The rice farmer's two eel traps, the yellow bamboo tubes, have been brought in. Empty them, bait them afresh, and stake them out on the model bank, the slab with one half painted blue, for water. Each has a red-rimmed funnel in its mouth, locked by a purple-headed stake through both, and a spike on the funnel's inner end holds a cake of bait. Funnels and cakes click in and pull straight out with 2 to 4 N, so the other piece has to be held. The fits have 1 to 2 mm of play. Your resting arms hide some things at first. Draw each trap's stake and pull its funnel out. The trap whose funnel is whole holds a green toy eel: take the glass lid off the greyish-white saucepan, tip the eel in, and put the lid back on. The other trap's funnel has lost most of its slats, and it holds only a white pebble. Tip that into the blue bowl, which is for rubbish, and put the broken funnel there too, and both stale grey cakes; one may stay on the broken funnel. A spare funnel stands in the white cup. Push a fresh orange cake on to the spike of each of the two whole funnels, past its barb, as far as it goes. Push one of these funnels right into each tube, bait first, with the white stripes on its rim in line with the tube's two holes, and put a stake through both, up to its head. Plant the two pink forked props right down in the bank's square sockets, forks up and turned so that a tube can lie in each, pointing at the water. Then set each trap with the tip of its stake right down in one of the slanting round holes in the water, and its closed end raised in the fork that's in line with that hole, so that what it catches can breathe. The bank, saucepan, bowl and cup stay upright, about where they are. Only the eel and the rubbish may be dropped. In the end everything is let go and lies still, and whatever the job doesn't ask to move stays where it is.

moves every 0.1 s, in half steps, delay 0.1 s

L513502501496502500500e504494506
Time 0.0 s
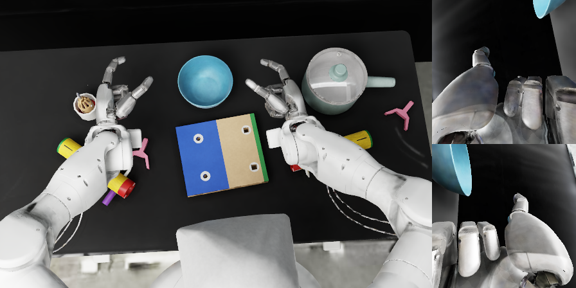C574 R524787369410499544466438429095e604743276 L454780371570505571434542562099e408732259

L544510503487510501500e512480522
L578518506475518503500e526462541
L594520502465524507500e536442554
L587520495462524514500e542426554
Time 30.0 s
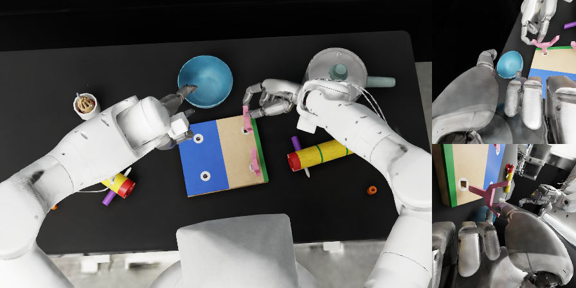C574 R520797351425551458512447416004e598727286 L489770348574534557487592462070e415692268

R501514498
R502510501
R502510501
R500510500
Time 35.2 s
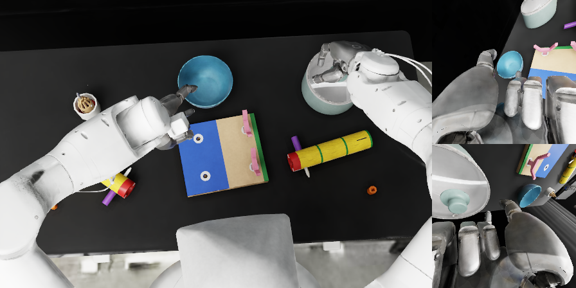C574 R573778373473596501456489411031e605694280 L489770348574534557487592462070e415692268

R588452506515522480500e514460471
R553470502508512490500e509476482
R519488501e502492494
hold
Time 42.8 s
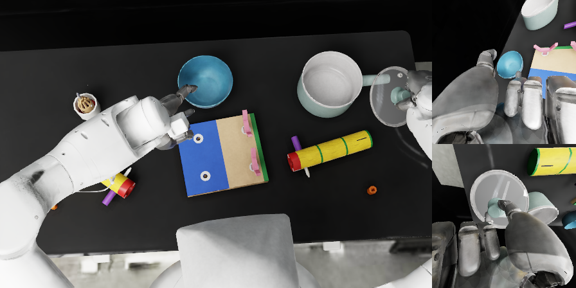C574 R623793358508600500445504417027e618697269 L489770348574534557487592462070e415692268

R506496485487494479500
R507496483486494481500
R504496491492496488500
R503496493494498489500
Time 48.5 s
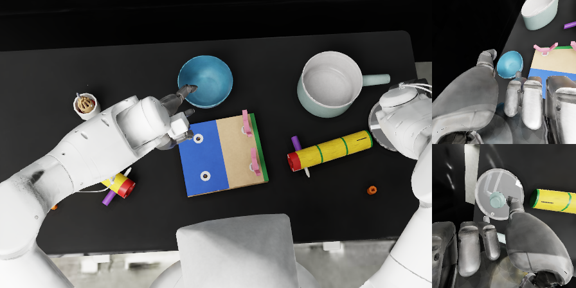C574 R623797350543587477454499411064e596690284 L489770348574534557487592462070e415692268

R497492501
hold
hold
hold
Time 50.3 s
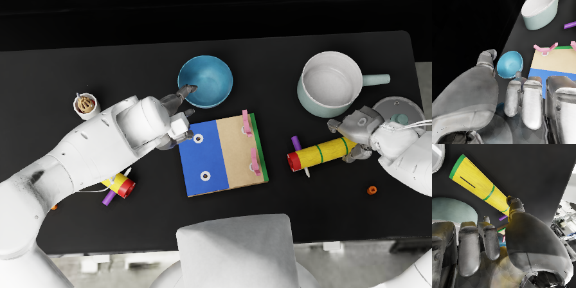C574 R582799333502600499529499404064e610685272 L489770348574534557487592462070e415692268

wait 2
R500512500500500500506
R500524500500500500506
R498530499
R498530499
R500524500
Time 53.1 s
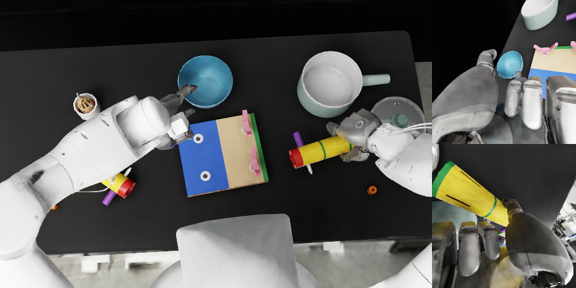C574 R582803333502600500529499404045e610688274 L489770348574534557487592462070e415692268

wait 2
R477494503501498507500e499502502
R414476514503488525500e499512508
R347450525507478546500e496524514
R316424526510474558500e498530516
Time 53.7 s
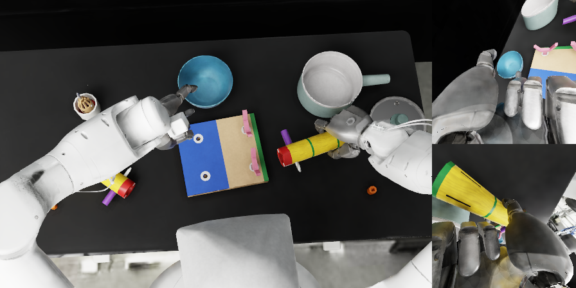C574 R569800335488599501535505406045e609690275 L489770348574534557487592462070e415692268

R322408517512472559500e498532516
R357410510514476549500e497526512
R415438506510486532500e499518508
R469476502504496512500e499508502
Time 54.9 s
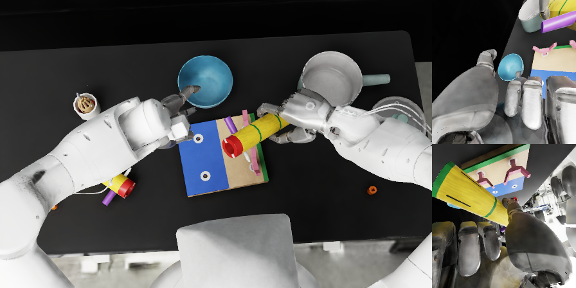C574 R534781339449586504545531416045e609696278 L492768348581530550480595475070e417689268

L540480467536556513500e520462499
L539484453531558513500e520462498
L531490446524556510500e519464497
L519498449516546509500e515472495
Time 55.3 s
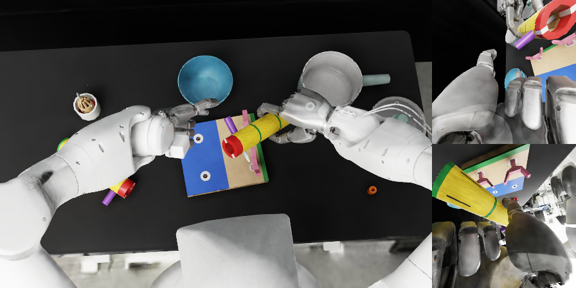C574 R534781339449586504545531416045e609696278 L500765338594529519469595509070e420683268

L509500467510528506500e510482498
L504500486504510502500e504492500
hold
hold
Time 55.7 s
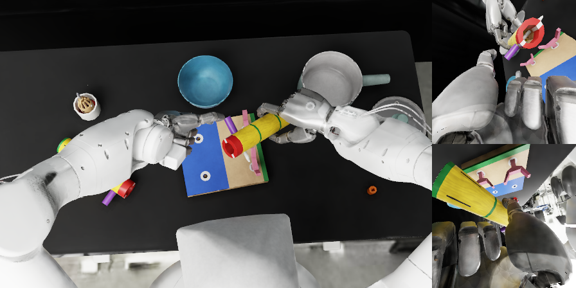C574 R534781339449586504545531416045e609696278 L501766333595531509468593517070e422680268

hold
hold
L513504501500500500468
L523508501500500500468
L528510501500500500488
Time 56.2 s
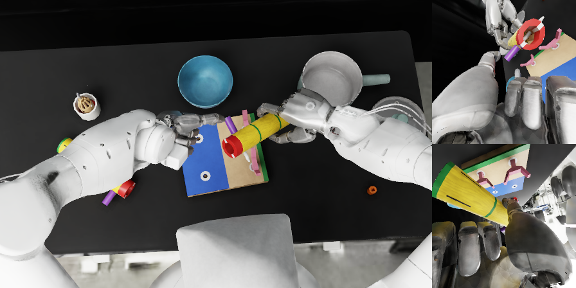C574 R534781339449586504545531416045e609696278 L504766333595531509468593517037e423680269

L525510502
L525510502501500498500
L525510502
L523510501
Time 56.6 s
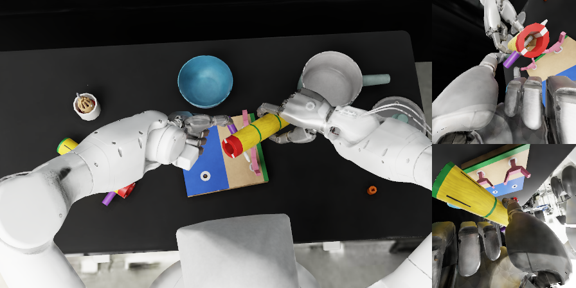C574 R534781339449586504545531416045e609696278 L509768334595530509469593517038e426682271

L515506500
L504502500498502499468
Re506508496 L500500500500500500468
Re506508496 L500502500500500500490
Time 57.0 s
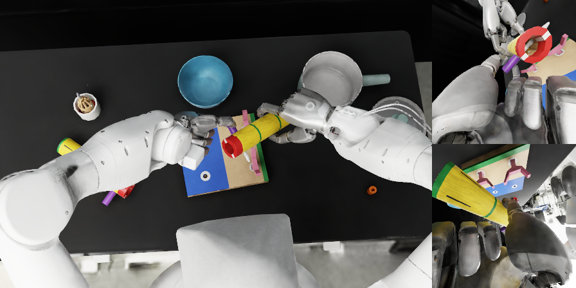C574 R534781339449586504545531416045e609696278 L511769334595530509469594517012e427683272

hold
hold
hold
R502502494 L498498506
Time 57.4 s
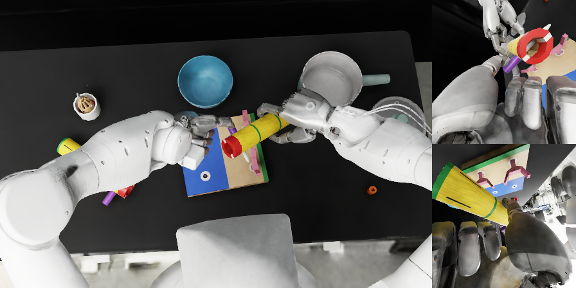C574 R534781339449586505545531416045e610696277 L511769334595530509469594517012e427683272

R506504490 L494496510
R508506486 L492496514
R508506486 L492496514
R507504488 L493496512
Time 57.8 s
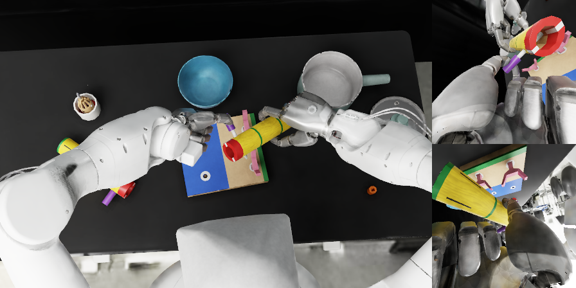C574 R535781336449586504545531416045e611696277 L510768336595530509469594517012e427683272

R506504490 L494496510
R506504490 L494496510
R506504490 L495498511
R506502492 L496498509
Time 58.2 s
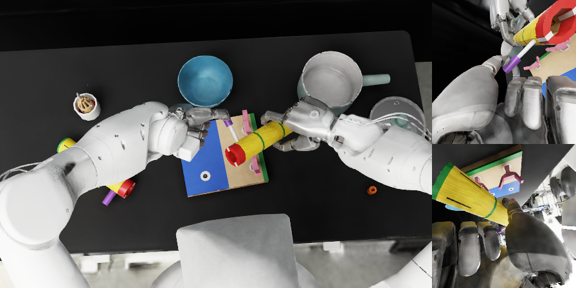C574 R536782334449586504544531416045e612696275 L509767339595530509469594517012e428683272

R505502493 L495498507
R503502493 L495498507
R503502493e512510492 L497498507
R504502495e512510492 L497498507
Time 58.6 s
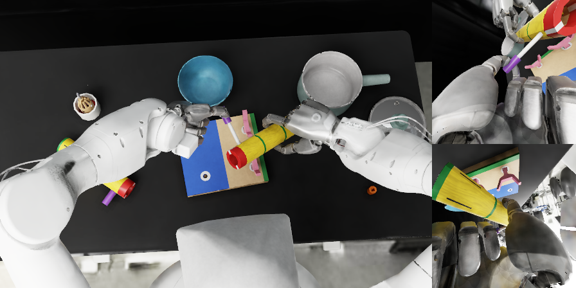C574 R537783333449586505544531416045e613697274 L508767340595530509469594517012e428683272

R505504493 L495498507
R503504493 L495498507
R503502493 L497498507e510492502
R504502495 L498498506e513490501
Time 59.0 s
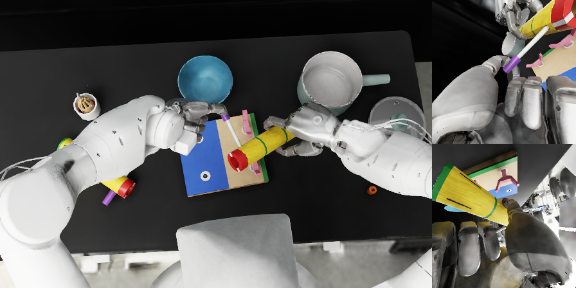C574 R538783331449586504545531416045e615697273 L507767341595530509469594516012e428683273

R504502495 L498496506
R503502493 L497496507
R503502493 L497496507
R503502497 L498498504
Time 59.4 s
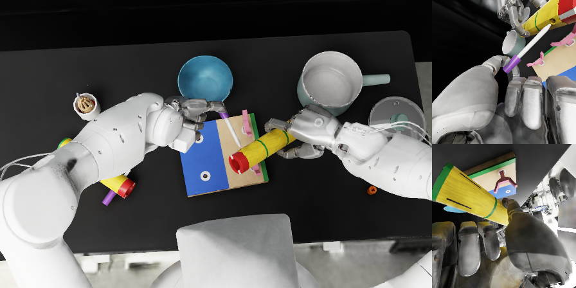C574 R538784330449586504545531416045e615697272 L506766343595530509469594517012e429682273

hold
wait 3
L499502502e500502500
L497506501503502503500e500502500
L493510501506506507500e501502503
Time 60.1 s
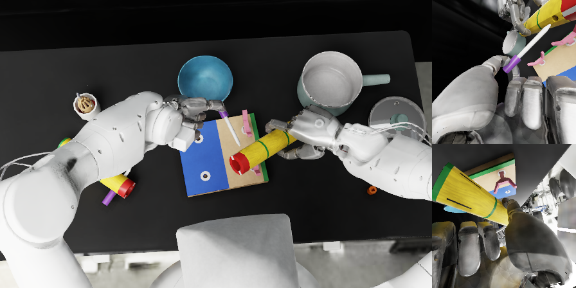C574 R538784330449586505545531416045e616697272 L506766343595531508468593518012e429682273

L490514502507508509500e503504503
L488520504510510513500e503506503
L485524505513512516500e502508505
L482528508515514517500e504510506
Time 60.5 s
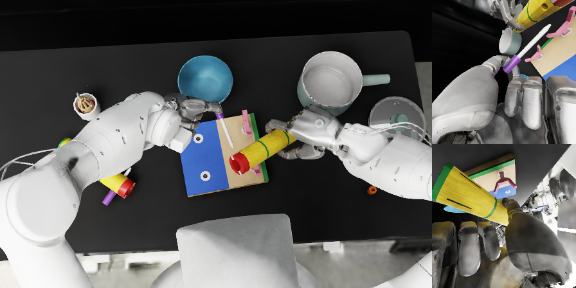C574 R539784330449586505545531416045e616697272 L503770343592539504461588527012e430684274

L479532509516516520500e506512507
L477534508517520522500e506512507
L475536509518522525500e506512507
L471538507518524525500e506514507
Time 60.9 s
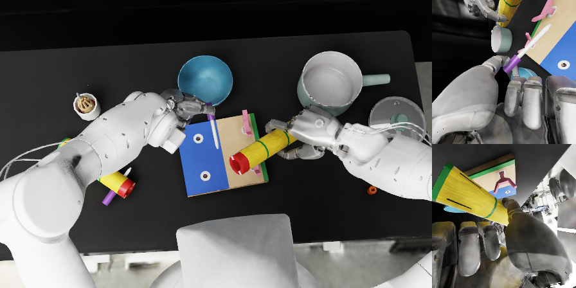C574 R539784330449586505545531416045e616697272 L498778345584554496453576544012e431686275

L470540509519524527500e506514507
L468540510520526530500e506516507
L468540510520530530500e508516508
L465540511520532530500e508518508
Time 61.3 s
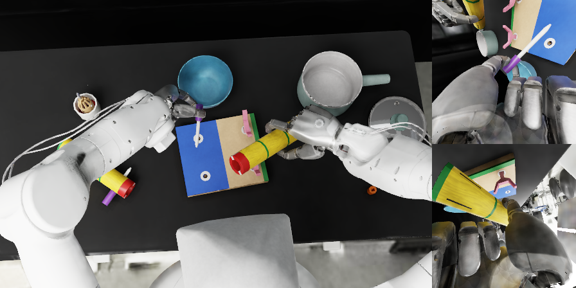C574 R539784330449586505545531416045e616697272 L491787347568572490449557565012e432689277

L465540511519532532500e508518508
L463540511519532532500e508518508
L462538513519534532500e508518508
L464538513519536534500e508520508
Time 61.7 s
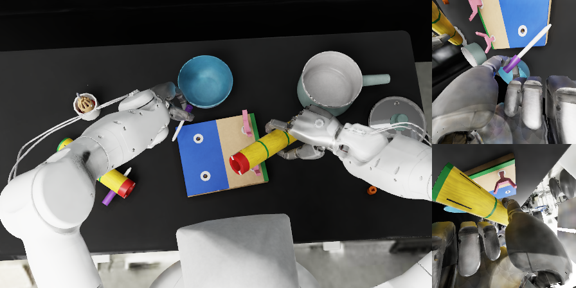C574 R539784330449586505545531416045e616697272 L482795350546588488457534583012e434693278

L464536513519538534500e508520508
L465534511517538533500e508518508
L464532513515536532500e508518506
L467530512515536532500e508518506
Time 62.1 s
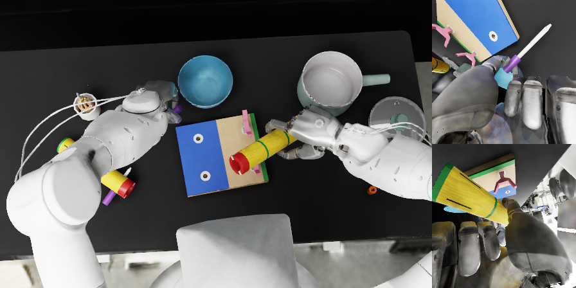C574 R539784330449586505545531416045e616697272 L474802353518598491476513596012e436697280

L469528513513536531500e508518506
L470524514511536531500e507518505
L471522512511534531500e507518505
L474522511510532528500e507516505
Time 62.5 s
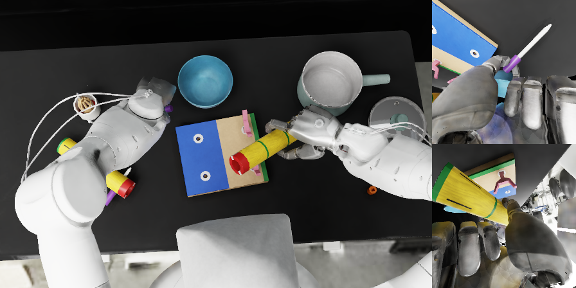C574 R539784330449586505545531416045e616697272 L466808356493600499501501600012e437700281

L476520510509532525500e507516503
L478518511509530525500e506514502
L481514509507528525500e506514502
L484514508506526522500e506512502
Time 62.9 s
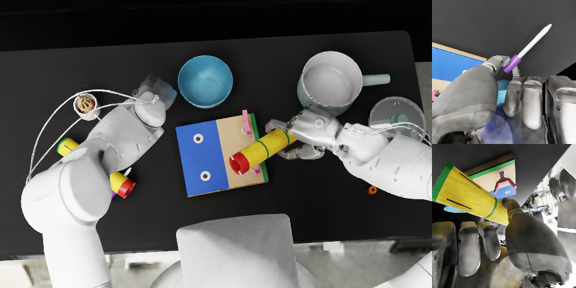C574 R539784330449586505545531416045e616697272 L461811358475596509524497597012e439703281

L485512509505522519500e506512502
L488510508504518517500e504510502
L490508504503516514500e504508502
L492506503502514510500e502506501
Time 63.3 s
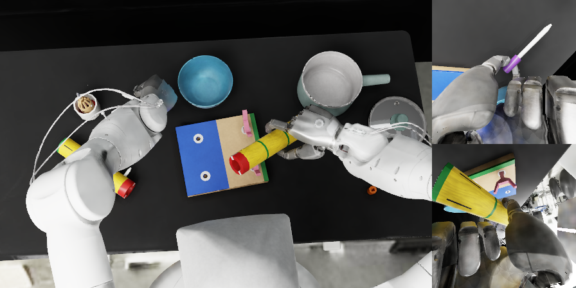C574 R539784330449586505545531416045e616697272 L458813360465592516537498593012e439705282

L495504502501510507500e502504501
L497504501500504504500e502504501
Le500502500
hold
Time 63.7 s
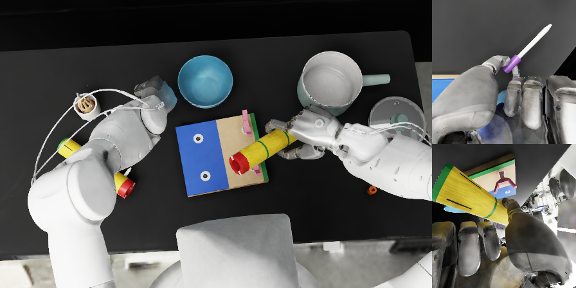C574 R539784330449586505545531416045e616697272 L457814360462590519542499591012e440706282

hold
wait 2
L500512500
L500524500
L501528498499500497500
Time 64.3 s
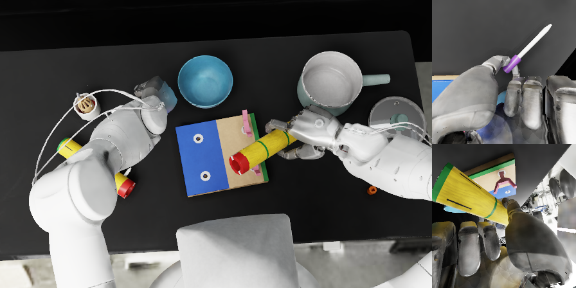C574 R539784330449586505545531416045e616697272 L457815360462590519542499591012e440708282

L501526498
L501520498
L501514498
L500506500500500500509
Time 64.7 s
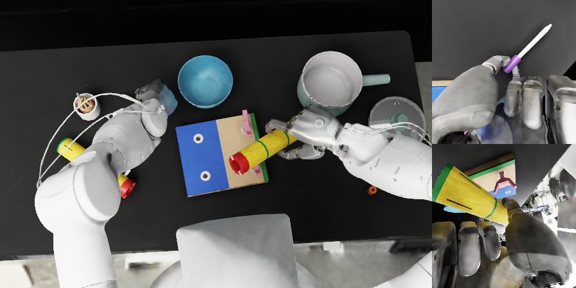C574 R539784330449586505545531416045e616697272 L457820360463591519542499591012e441712282

L501502498500502500509
L500500500500502500505
hold
hold
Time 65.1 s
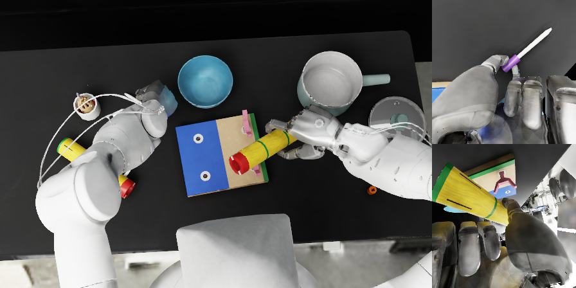C574 R539784330449586505545531416045e616697272 L457820360463591519543499590016e441712282

hold
L501488498
L501476498
L498478504
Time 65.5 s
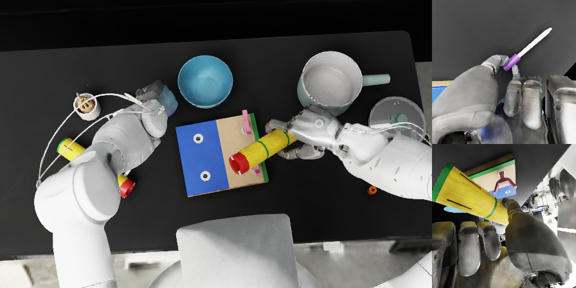C574 R539784330449586505545531416045e616697272 L458818360463591519543499590016e440710282

L506482500500498500517
L513482495500498500517e490486498
L512476496503500499540e486482496
L505474498501500498534
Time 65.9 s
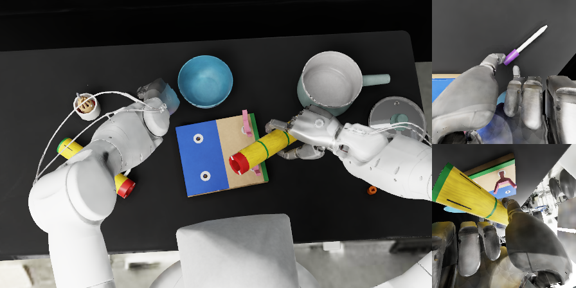C574 R539784330449586505545531416045e616697272 L459815359463591519542499591046e439707282

L504476500500500500518
L503488499
L502496501
hold
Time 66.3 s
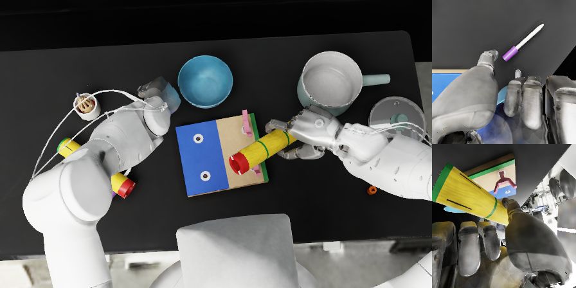C574 R539784330449586505545531416045e616697272 L460812359463591519543499590063e438704281

hold
R494492510496508500500e497496501
R480470533484526502500e493486501
R469450550473544502500e488472502
R465448542467548497500e487466501
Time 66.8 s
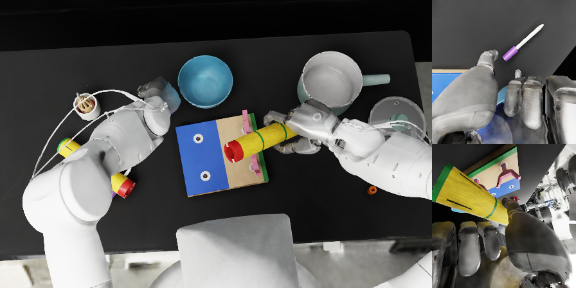C574 R536780334449586504532523408045e615695272 L460811359463591519543499590063e438704281

R470458520466540494500e487468501
R481474503476524496500e492478499
R492490499492508499500e496490498
hold
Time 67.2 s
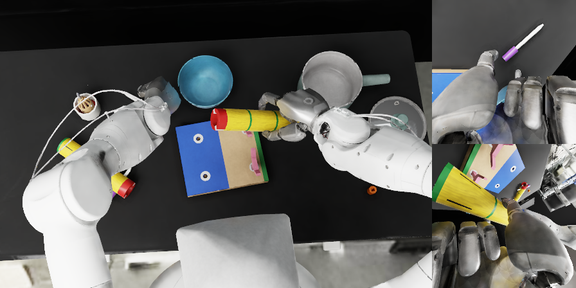C574 R531773338452587499509504400045e613690272 L460811359463591519543499591063e438704281

hold
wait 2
L504502491498498495500e493500497
L522506468490490476500e472500490
L546502441483480452500e445500482
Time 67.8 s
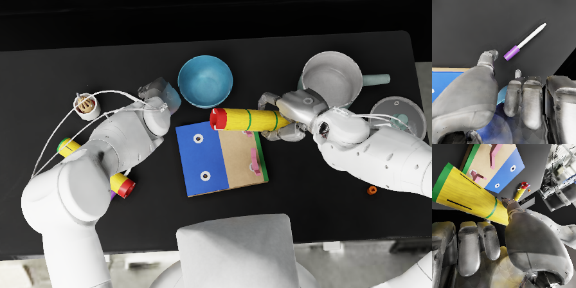C574 R531773338452587499508504400045e613690272 L463812356470594515539498592063e434704280

L567484426480474433500e423500470
L584450427479470420500e410500456
L591406438482468413500e404502445
L585366453489470411500e404502434
